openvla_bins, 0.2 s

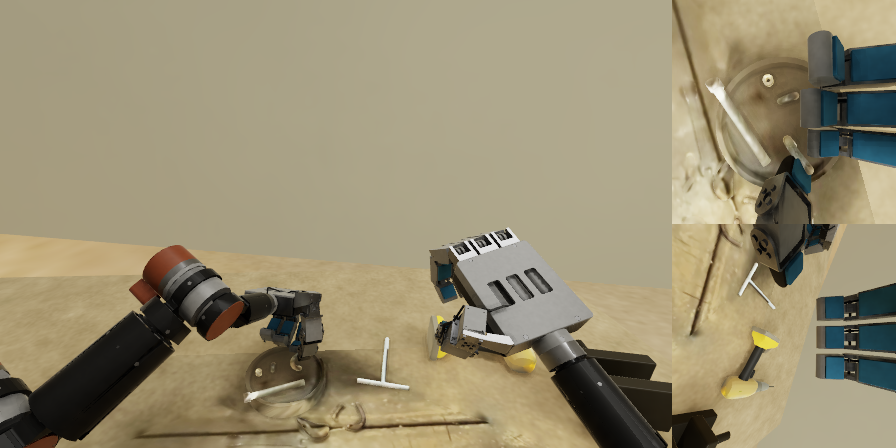R 176 136 504, 2 60 80, -29 77 -57, 29, tips -99 -65 136, -97 -107 133, -71 -123 130, -44 -138 125. L -73 274 669, -4 100 -2, -31 1 95, 0, tips -99 75 129, -83 90 116, -48 87 88, -24 102 77. Base. Camera 547, 0 -94 -35

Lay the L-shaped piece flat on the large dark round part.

128 128 128 128 128 128 56 128 128 128 128 128 128 128 128 128 128 128 128 128 128 130 128 128 128 0 128 128 128 128 128 128 128 128 128 128 128 128 128 128 128
